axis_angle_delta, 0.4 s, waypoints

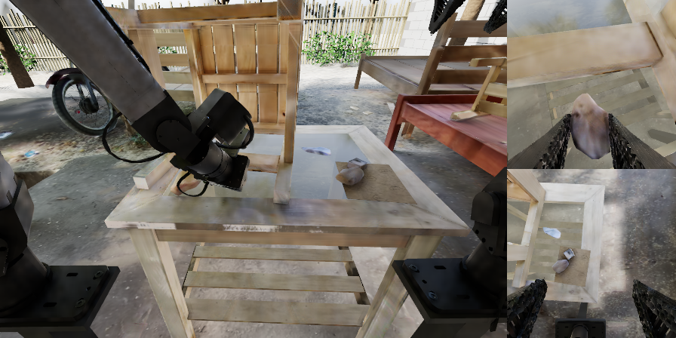R 273 -355 309, 45 1 -89, -1 -100 -1, 94. L 260 43 14, 64 -26 -72, -38 -93 -1, 42. Camera -172 2 304, 85 0 -52, -1 -100 -1

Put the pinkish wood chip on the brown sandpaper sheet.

right position: 0.0 0.0 0.0
left position: -2.1 0.8 4.6; rotation: 0.44 -0.87 -0.24 0.3; gripper: 3.8
